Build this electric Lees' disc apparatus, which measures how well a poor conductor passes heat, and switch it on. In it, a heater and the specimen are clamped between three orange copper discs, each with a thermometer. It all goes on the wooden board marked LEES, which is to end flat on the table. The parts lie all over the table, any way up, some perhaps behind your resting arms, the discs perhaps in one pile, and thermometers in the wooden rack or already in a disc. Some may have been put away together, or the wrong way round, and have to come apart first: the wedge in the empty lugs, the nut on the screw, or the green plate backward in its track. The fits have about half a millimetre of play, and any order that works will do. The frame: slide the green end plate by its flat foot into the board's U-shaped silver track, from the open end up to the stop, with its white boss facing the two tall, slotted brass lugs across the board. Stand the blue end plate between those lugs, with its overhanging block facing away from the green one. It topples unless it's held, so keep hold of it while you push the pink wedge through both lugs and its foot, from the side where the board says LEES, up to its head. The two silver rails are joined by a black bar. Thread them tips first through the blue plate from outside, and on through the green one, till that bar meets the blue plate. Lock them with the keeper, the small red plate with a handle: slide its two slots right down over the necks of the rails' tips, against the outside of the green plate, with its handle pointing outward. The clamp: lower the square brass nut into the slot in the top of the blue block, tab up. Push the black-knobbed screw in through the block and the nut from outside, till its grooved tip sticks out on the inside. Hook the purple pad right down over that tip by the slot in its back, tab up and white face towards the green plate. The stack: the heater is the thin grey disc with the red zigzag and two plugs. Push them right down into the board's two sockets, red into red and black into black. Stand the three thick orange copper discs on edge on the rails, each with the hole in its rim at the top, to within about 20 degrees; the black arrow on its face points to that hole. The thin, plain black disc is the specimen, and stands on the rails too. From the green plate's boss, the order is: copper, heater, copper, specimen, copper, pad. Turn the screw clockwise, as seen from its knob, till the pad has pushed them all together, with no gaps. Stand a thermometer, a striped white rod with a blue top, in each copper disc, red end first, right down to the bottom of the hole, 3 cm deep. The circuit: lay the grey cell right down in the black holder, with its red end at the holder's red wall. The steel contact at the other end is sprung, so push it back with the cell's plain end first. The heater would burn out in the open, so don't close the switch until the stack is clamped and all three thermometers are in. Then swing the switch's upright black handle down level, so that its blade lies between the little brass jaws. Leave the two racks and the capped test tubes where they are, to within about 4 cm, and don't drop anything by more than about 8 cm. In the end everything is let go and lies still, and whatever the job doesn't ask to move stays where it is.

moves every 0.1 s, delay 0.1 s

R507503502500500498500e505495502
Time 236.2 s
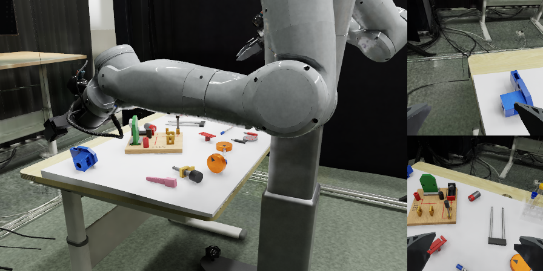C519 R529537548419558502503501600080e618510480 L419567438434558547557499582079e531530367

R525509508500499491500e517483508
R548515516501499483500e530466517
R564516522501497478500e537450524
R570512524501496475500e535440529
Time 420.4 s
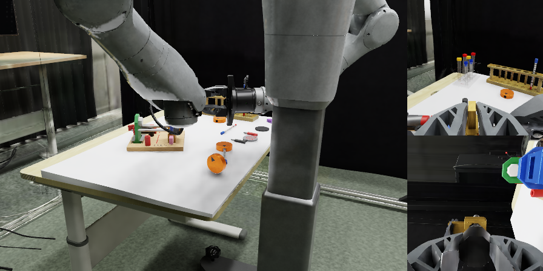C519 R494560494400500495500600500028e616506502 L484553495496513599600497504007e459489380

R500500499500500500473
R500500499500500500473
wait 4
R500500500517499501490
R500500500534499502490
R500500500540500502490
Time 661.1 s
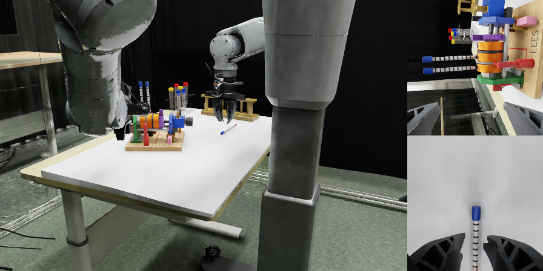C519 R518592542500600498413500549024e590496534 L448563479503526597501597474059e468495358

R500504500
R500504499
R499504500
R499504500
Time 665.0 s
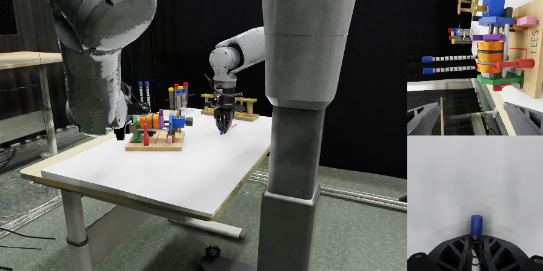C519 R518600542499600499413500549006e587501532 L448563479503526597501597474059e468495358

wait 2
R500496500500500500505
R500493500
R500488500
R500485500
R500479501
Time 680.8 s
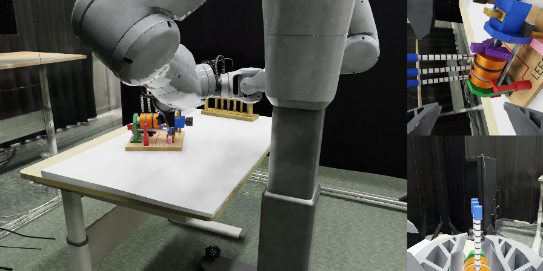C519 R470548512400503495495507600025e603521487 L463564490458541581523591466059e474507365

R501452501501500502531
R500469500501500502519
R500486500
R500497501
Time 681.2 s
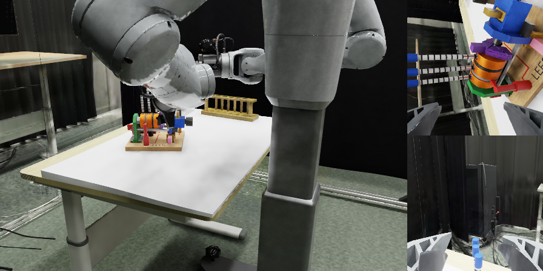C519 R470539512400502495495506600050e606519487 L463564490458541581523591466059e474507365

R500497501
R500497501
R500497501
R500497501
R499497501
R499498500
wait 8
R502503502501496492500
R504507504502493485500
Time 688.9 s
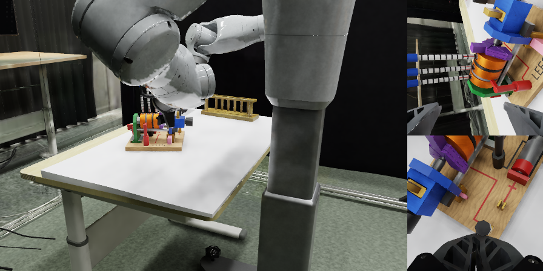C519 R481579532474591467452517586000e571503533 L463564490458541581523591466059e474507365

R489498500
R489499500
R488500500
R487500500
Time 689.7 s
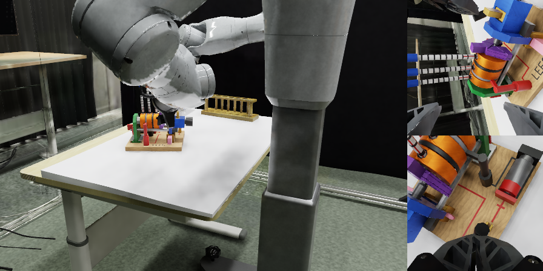C519 R472581532474591467452518586000e562505532 L463564490458541581523591466059e474507365

R493501499
R494502500
R493503500
R494503500
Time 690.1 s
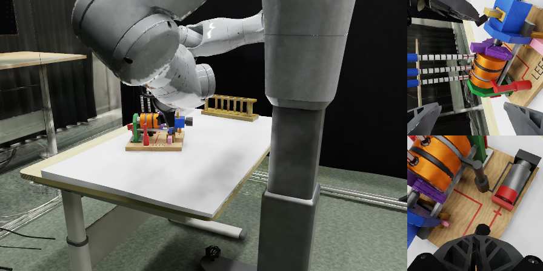C519 R470582532474591467452518586000e559505531 L463564490458541581523591466059e474507365

R494502500
R495502500
R496501500
R497501500
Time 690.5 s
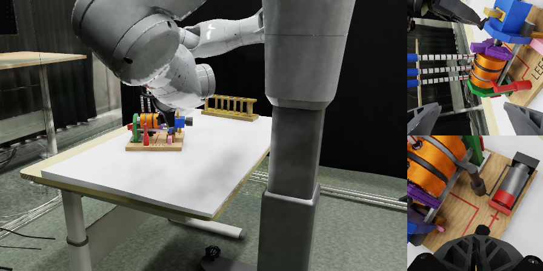C519 R468583532474591467452518586000e557506530 L463564490458541581523591466059e474507365

R497502500
R496502500
R496502500
R497502500
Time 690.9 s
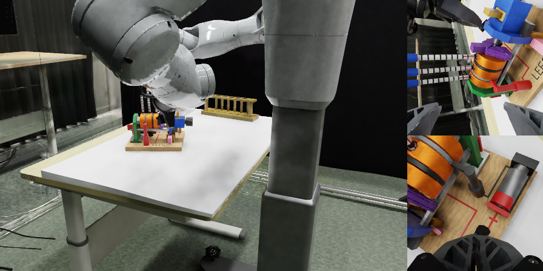C519 R467584532474591467452518586000e556506530 L463564490458541581523591466059e474507365

R497503500
R497503500
R497503500
R497502500
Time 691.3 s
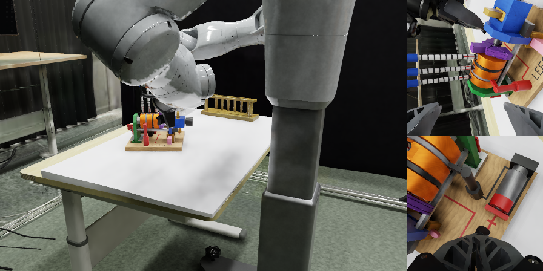C519 R466585532474591467452518586000e554506529 L463564490458541581523591466059e474507365

R497502500
R497501500
hold
hold
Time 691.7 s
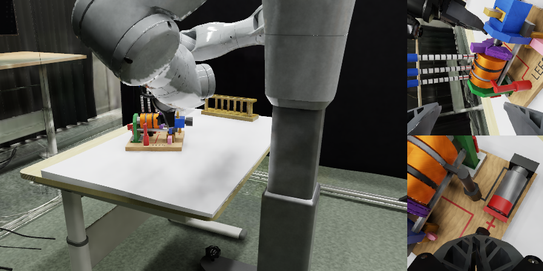C519 R466586531474591467452518586000e553506529 L463564490458541581523591466059e474507365

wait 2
R499501501
R499503501
R499503500
R499503500
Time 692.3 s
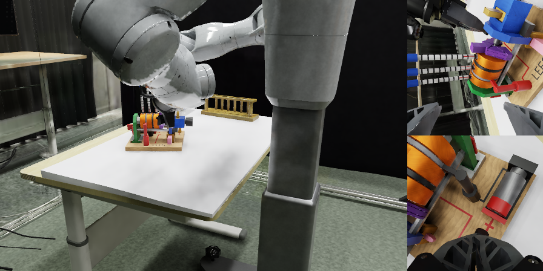C519 R465587532474591467452518586000e553507529 L463564490458541581523591466059e474507365

R498504500
R498504500
R498504500
R498503500
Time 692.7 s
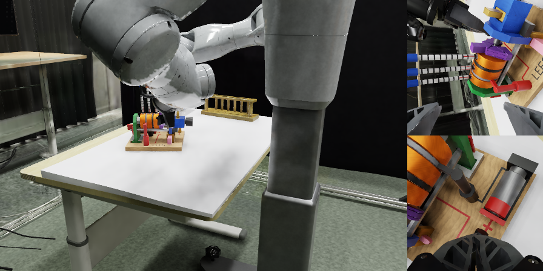C519 R464588532474591467452518586000e551507528 L463564490458541581523591466059e474507365

R499503499
R499504499
R499504499
R500504500
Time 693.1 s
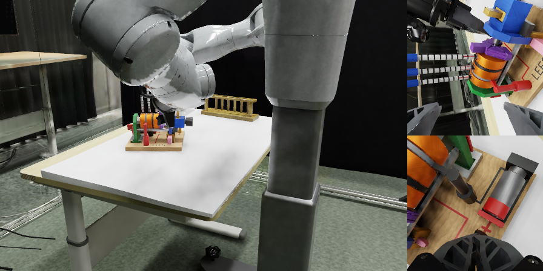C519 R464589532474591467452517586000e550507527 L463564490458541581523591466059e474507365

R500503500
R500503500
R500503500
R499504499
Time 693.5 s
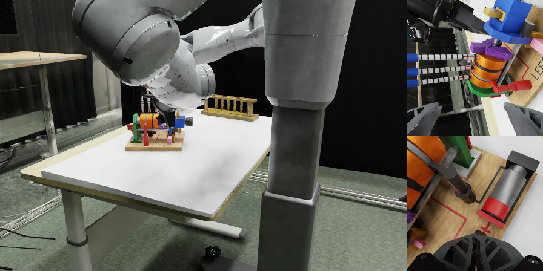C519 R464590532474591467452518586000e550507527 L463564490458541581523591466059e474507365

R499504499
R500504499
R500504500
R500503500
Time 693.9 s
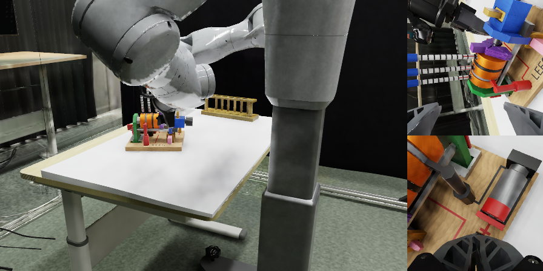C519 R463591532473590467452517586000e549508526 L463564490458541581523591466059e474507365

R501503500
R502503500
R502503500
R502503500
R502503500
R502503500
R502503500
R502503500
R503497501
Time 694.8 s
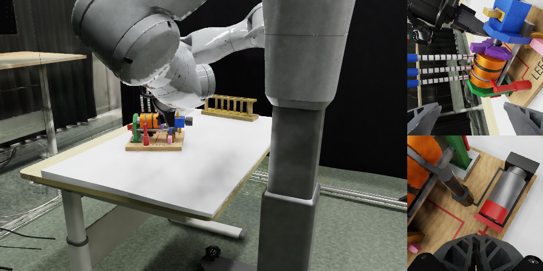C519 R463591532473590467452517586000e549507527 L463564490458541581523591466059e474507365

R504492502
R505484503500500500530
R505479504500500500530
R504475506500500500522
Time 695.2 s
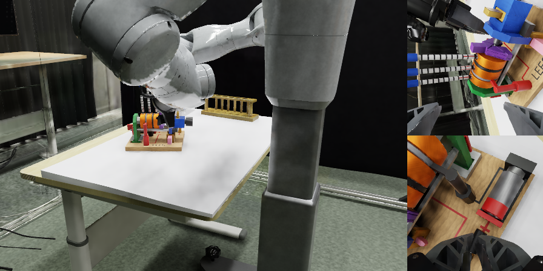C519 R464586533474591467452517586026e551506529 L463564490458541581523591466059e474507365

R504473506500500501505
R507473509500500501531
R511474512500500500530
R513475513500501500518
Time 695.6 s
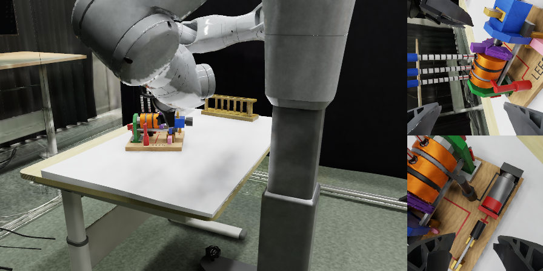C519 R467576536474591467451517586057e556503532 L463564490458541581523591466059e474507365

R513474513
R508484508
R503494503
hold
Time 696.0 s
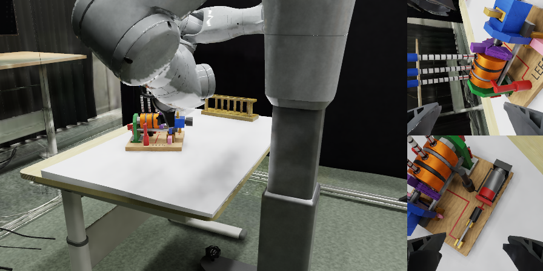C519 R470570539473591467452517586059e560500535 L463564490458541581523591466059e474507365

hold
hold
hold
hold
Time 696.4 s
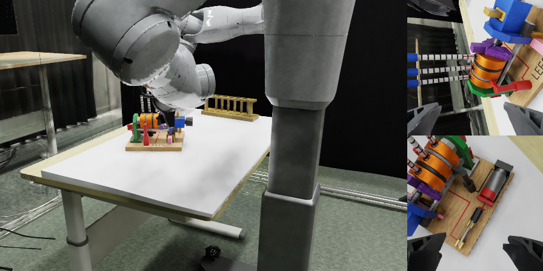C519 R470570539473591467452517586060e560500535 L463564490458541581523591466059e474507365

hold
hold
hold
hold
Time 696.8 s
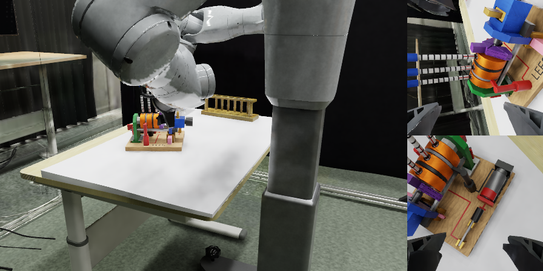C519 R470570539473591467452517586060e560500535 L463564490458541581523591466059e474507365

hold
hold
hold
hold
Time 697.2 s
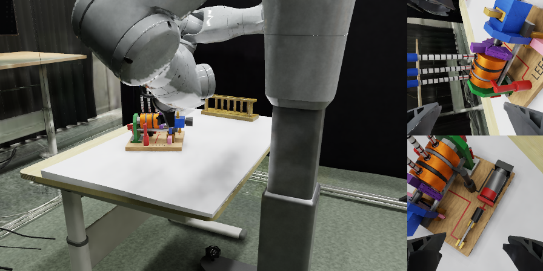C519 R470570539473591467452517586060e560500535 L463564490458541581523591466059e474507365

done
